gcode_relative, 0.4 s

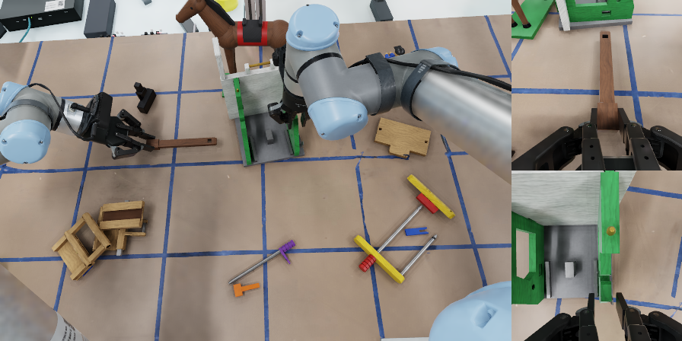R 592 -89 122, 9 2 -100, 16 -99 0, 28. L 599 293 40, 2 -70 -71, -100 -4 0, 26. Camera 175 -20 791, 40 4 -91, -2 -100 -5

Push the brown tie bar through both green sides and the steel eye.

T1 G91 G1 X-0.2 Y-0.1 Z-5.5 A0.0 B0.0 C0.0 S28.4
T2 G91 G1 X0.0 Y0.0 Z0.0 A0.0 B0.0 C0.0 S0.4
